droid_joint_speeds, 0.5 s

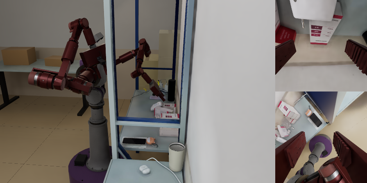R joints 73 20 8 -116 -35 -128 -68, 186 -471 472, 29 2 -96, -65 -73 -21, 43. L joints -27 81 31 -114 -66 71 63, 536 114 115, 62 9 -78, -10 99 3, 82. Camera 516 -1775 854, -10 93 -34, 99 10 0

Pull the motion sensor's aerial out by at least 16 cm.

[0.00, 0.00, 0.00, 0.00, 0.00, 0.00, 0.00, 0.54, 0.06, -0.11, -0.21, 0.15, -0.46, -0.04, 0.49, 0.11]
